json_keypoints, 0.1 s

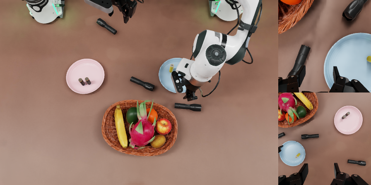R 364 -48 438, 0 0 -100, -49 -87 0, 57. L 515 228 82, 0 -13 -99, -97 -22 3, 60. Camera 856 33 1050, -33 -2 -94, 0 100 -2
{"right": {"points": [363.7, -47.2, 557.8, 382.3, -13.8, 437.6, 344.8, -81.5, 437.9]}, "left": {"points": [515.4, 243.9, 200.9, 476.4, 219.4, 83.1, 554.2, 237.2, 80.7]}}

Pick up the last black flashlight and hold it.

{"right": {"points": [363.8, -47.4, 557.7, 382.5, -13.7, 437.5, 344.6, -81.9, 437.8]}, "left": {"points": [481.4, 216.7, 205.4, 445.8, 190.0, 87.1, 520.2, 218.4, 85.1]}}
